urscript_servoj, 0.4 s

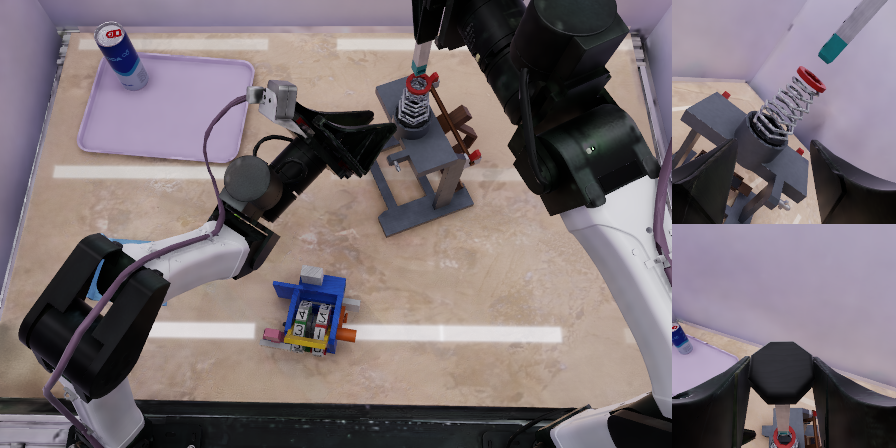R joints 28 92 108 -14 5 -1, 449 -94 471, 93 38 2, 38 -93 1, 46. L joints -34 110 57 67 11 -40, 420 -38 236, 70 -68 23, -65 -46 60, 57. Camera 1 -10 907, 37 3 -93, 2 -100 -2
servoj([0.4892, 1.6043, 1.8822, -0.2466, 0.0852, -0.0240]) # right
rq_move(118) # right
servoj([-0.6018, 1.9140, 0.9888, 1.1745, 0.1932, -0.7042]) # left
rq_move(84) # left

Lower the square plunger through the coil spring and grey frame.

servoj([0.4920, 1.5802, 1.8207, -0.2176, 0.0882, -0.0197]) # right
rq_move(255) # right
rq_move(85) # left
